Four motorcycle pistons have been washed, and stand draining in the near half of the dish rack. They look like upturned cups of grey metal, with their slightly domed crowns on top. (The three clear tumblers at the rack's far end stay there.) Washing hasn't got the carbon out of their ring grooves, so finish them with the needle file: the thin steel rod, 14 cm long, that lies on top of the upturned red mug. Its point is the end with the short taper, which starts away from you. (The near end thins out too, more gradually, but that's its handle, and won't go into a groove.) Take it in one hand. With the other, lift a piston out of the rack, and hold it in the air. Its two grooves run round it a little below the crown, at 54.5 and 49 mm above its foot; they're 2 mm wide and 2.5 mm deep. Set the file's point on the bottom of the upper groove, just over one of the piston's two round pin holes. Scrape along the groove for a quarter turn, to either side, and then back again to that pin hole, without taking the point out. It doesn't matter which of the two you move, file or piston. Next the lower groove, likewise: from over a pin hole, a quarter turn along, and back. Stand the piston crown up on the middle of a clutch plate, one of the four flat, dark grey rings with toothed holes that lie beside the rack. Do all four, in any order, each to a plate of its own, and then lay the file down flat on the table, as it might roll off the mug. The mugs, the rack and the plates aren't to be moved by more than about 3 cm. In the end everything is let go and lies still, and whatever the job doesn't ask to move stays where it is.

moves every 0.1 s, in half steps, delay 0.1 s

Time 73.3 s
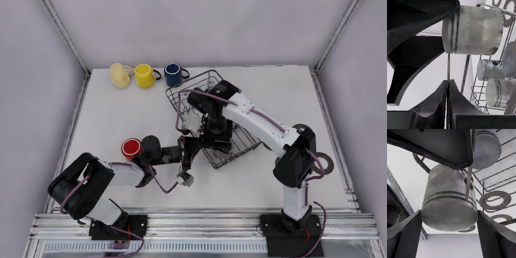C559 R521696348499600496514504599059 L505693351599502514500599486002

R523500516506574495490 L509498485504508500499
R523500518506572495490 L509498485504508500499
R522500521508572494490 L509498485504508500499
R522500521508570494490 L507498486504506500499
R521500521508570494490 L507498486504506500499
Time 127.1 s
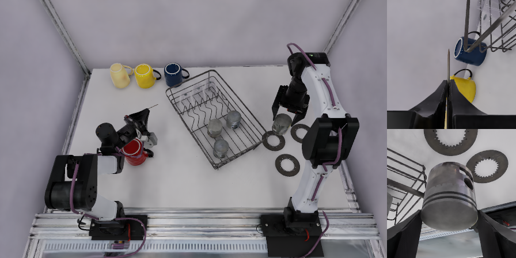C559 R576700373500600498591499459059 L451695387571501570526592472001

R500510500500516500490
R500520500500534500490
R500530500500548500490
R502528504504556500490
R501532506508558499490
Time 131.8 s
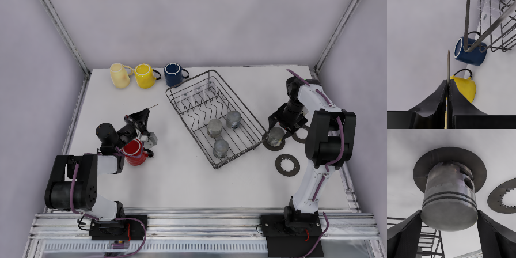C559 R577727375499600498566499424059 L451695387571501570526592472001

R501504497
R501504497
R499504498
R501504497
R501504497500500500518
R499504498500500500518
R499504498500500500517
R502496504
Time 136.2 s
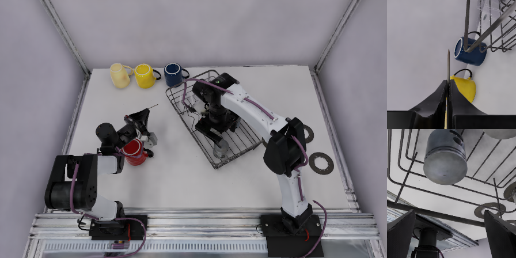C559 R522705359501600498560501580076 L451695387571501570526592472001

R483522492500490500500
R485520491500490500500
R486518493500492500500
R490514492500492500500
R493510494
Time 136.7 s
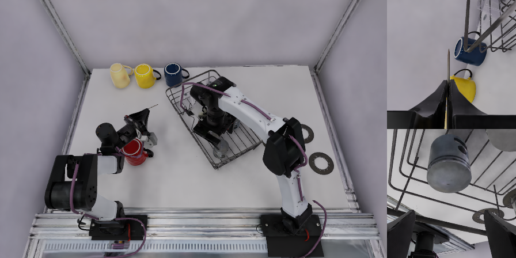C559 R521708359501600498557501582076 L451695387571501570526592472001

R495508494
R495504494
R495502494
R495502494
R498502495
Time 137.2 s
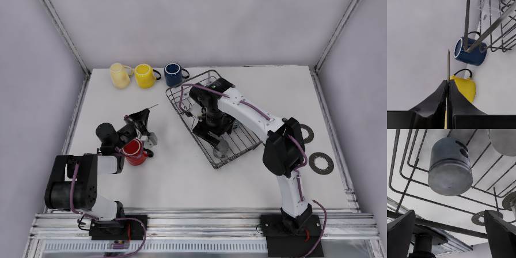C559 R520709359501600498555501583076 L451695387571501570526592472001

hold
hold
hold
hold
R501518502500494500500
R502534504500488500500
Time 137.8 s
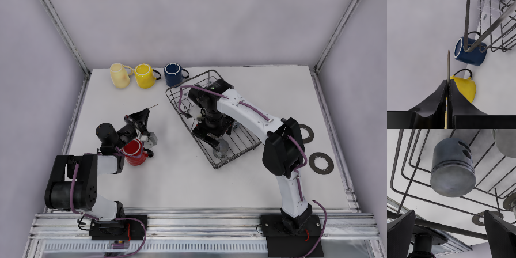C559 R520710358501600498554501584076 L451695387571501570526592472001

R502544504500484500500
R499538507502486504500
R496528511504488505500
R494522511504492505500
R493516510504494505500
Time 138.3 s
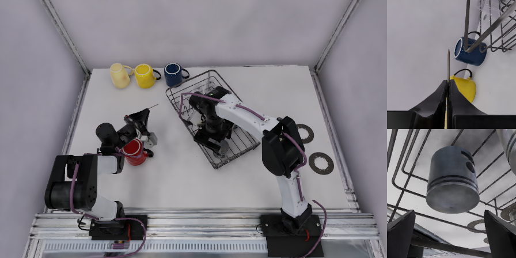C559 R521718358503600496548502588076 L451695387571501570526592472001

R495514509504496505500
R496514506503496503500
R498514505
R498512505503496503500
R498508505
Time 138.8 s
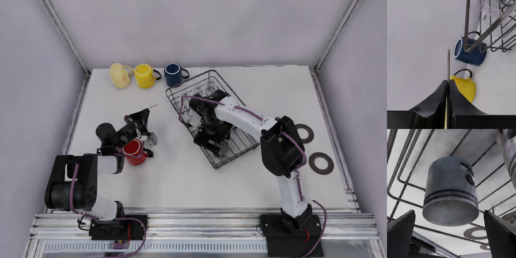C559 R520721358502600497546502589076 L451695387571501570526592472001

R499502503
R497496503
R499494503
R499494503
R501494502
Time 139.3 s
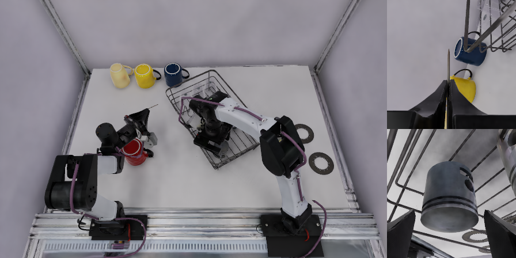C559 R520723359501600498545501590076 L451695387571501570526592472001

R501494502
R500494500
R500494500
R500494500
R500494500
R500494500
R500494500
R500496500
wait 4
R500502500500500500460
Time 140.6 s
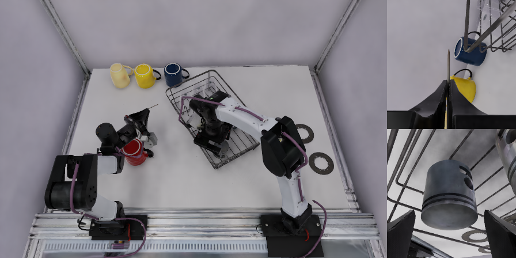C559 R520722359501600498544501590076 L451695387571501570526592472001

R500500500500500500460
R500500500500500500460
R500500500500500500460
R500500500500500500460
R500500500500500500460
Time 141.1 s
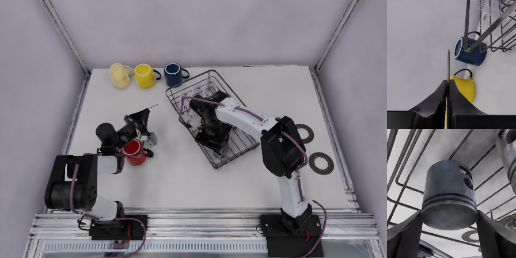C559 R520722359501600498544501590058 L451695387571501570526592472001

R500474500500498500490
R500446500500496500490
R499418503500486500490 L504500498
R497392503501478502490 L509500496501502502500
R500384500500470500490 L514500496
R507412490497474497490 L509500496502502504500
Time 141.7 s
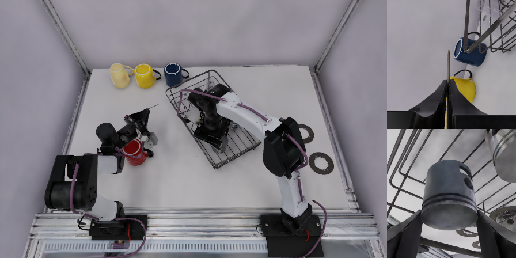C559 R519712361499600501540500592058 L452695386571501570526592472001

R510418484497468497490 L521500493504506505500
R512420483499464498490 L533502490505510506500
R511426486502466499490 L534502489505510506500
R508442490503458501490 L553502481509516509500
R511464491501452497490 L562500477512518512500
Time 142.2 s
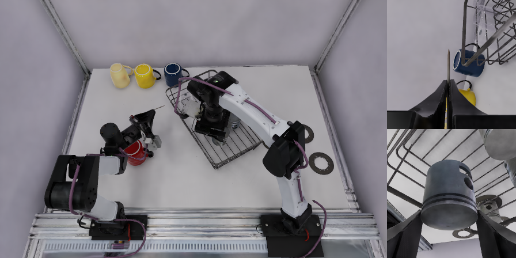C559 R519698361497600503523498597058 L458694384576501565523593472001

R514474492500446496490 L576498468515524513500
R510478493498446496490 L581498461517526514500
R510482493498456496490 L561500470514518511500
R512486492498456496490 L560500467516518510500
R512486492498454496490 L561500464517520512500
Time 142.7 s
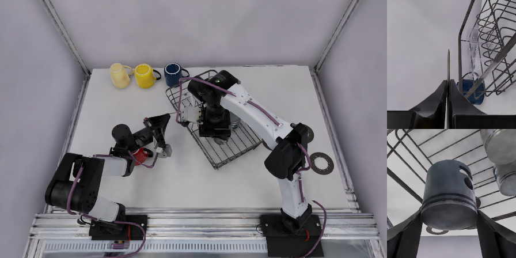C559 R520696361498600502496498600058 L473693378585501552513597477001

R511488491499458498490 L555500466516518510500
R509488491498456496490 L559500460516520510500
R507490492497454497490 L561500455518520510500
R506490495497460497490 L551500462515518509500
R510492493497454497490 L553500456517518508500
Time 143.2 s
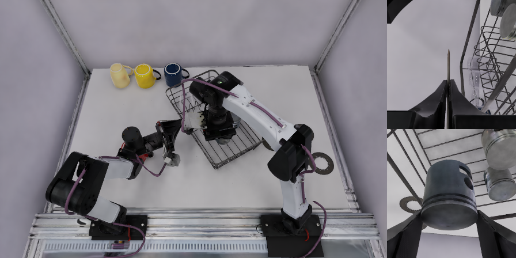C559 R521695361498600502472498596058 L486692370592500539506599485001

R513492490498452496490 L547500459517518508500
R513492490498458496490 L538502468514514507500
R510490493499458498490 L534502469514512507500
R505492498499458498490 L529502472511510506500
R507498497498460496490 L526504475509510505500
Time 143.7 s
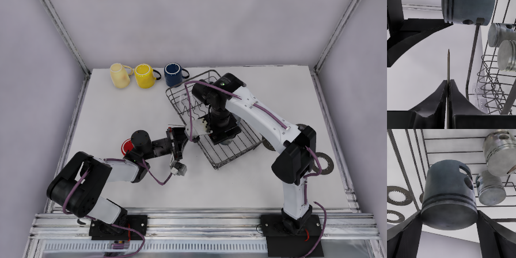C559 R523694361500600500450499586058 L495691362596500527502600493001

R508498499498456496490 L520504480509506505500
R510498498499450498490 L517504484506506504500
R506496499502444499490 L509504491504502505500
R502496499503440501490 L503506497
R490494502503454503490 L501506502
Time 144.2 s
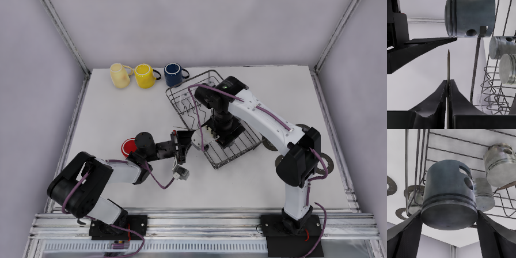C559 R524695359501600499428502570058 L499691358598500522500600497001

R484496503503468501490 L499506503
R477498502503482501490 L499506503
R476498500500490500490 L499506503
R474498501500494500490 L499506503
R479498503
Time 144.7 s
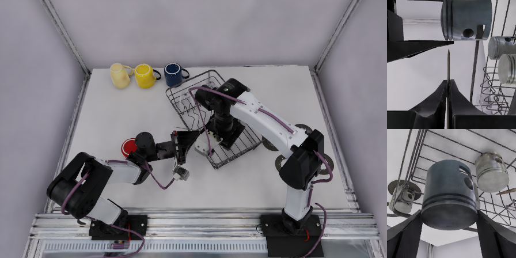C559 R522695359500600501418500558058 L499691358598501522499600498001

R485500505
R489504505
R490504507
R490504507
R490504507
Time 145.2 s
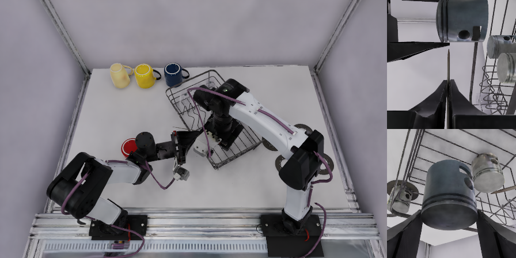C559 R521694359500600501418499557058 L499692358597502522499600498002

R493506503
R497506499
R501504497
hold
hold
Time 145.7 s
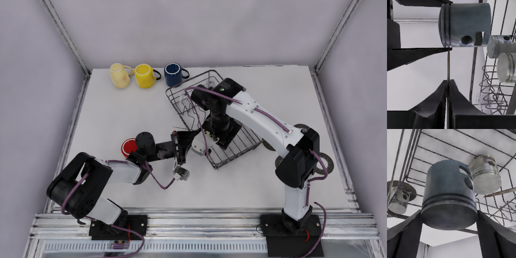C559 R520695360500600501417500556058 L499692358597502522499600498001

hold
hold
R500500496500506500490 L503496497507502501500
R499500494500514500490 L504494494514502502500
R498500490500514500490 L507494492514504502500
R494500487500512500490 L508496490509504500500
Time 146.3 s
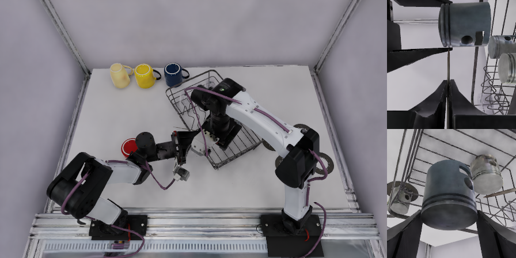C559 R520694359501600500419500558058 L499691358598502522498600500001

R492500488500510500490 L507496490506504499500
R493500490500508500490 L507498492
R495500494500506500490 L504498494
R498500495 L505498496
L501498497504502500500
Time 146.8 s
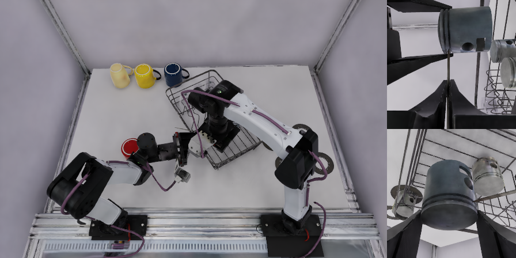C559 R519694357501600500421501561058 L501691356598502520498600503001

R497500497 L501496497507502501500
R496502500 L501496497512502501500
R496502500 L501494497516502502500
R496502500 L501494497519500503500
R495502498 L500494500519500503500
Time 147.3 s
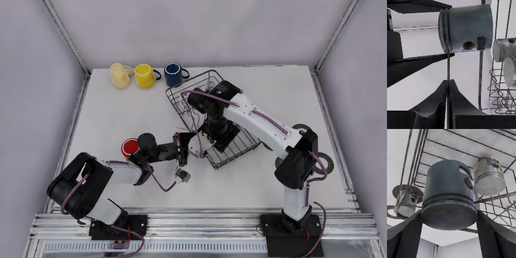C559 R519694357502600500421501562058 L501691356598502520497600507001

R495502498 L499494498519500503500
R495502498 L499494498519502503500
R496502500 L501494497513502501500
R496502500 L501496497509502500499
L503500497497502497500
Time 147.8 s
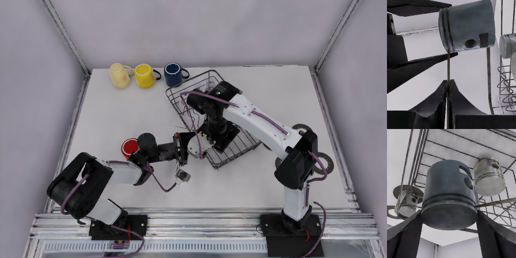C559 R519694356502600500422501562058 L501690356598502520495599516001

L501504497485502496500
L501504497486502498500
L501502497488502497500
L501502497492502497499
L501502497495502498500
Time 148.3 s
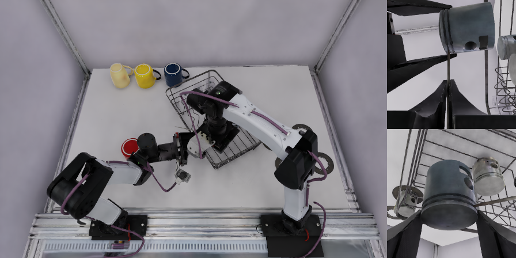C559 R518694357501600501422501562058 L501690356598502520496599512001

hold
R501502497500508500490
R502502495500514500490 L503500497499502498500
R505502491498526501490 L506500493
R508502488498534501490 L507500490500504500500
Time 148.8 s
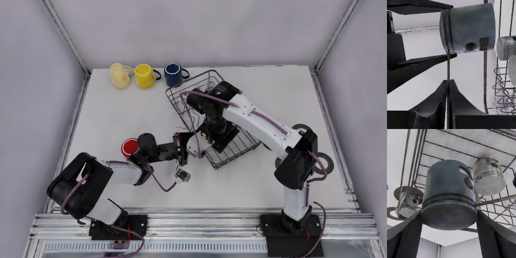C559 R518694357501600501424500565058 L501690356598501520497599511001

R509502485498546501490 L508502490
R510502482498552501490 L509502487503506501500
R511502482498558501490 L509502487503506501500
R511502480498560501490 L509502487503506501500
R511502480498562501490 L509502487503506501500
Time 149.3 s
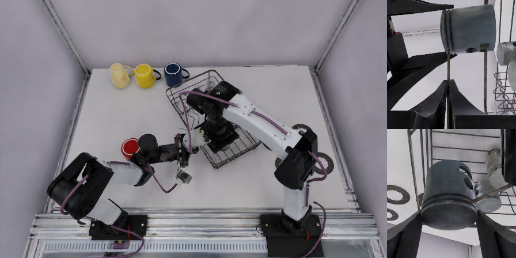C559 R520694354501600501444500583058 L502690354598501518497599510002

R511502480498562501490 L511502486503506501500
R511502480498562501490 L511502486503506501500
R510502482500562500490 L511502486503506501500
R510500482500560500490 L509502487503506501500
R509502485500560500490 L509502487503506501500
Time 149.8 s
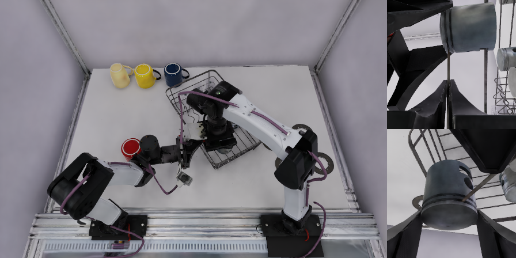C559 R522694351501600500477500597058 L504690352599501516497599511001

R509502487500560500490 L509502487503506501500
R508502488500560500490 L509502487503506501500
R508500490500560500490 L509502487503506501500
R509502491500560500490 L509502485503506501500
R509500496500560500490 L509502487503506501500
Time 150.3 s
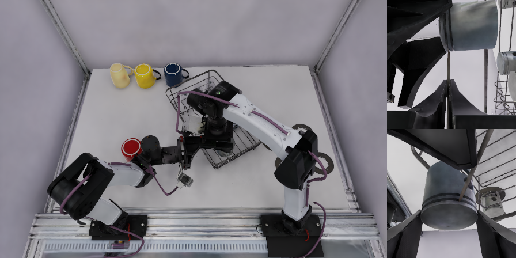C559 R522694348501600500510500599058 L505690351599501514497599511001

R509500496500560500490 L509502487503506501500
R508502499500560500490 L509502487503506501500
R506502499501560502490 L508502488
R504502500501560502490 L506502489
R504502500501560502490 L507502490
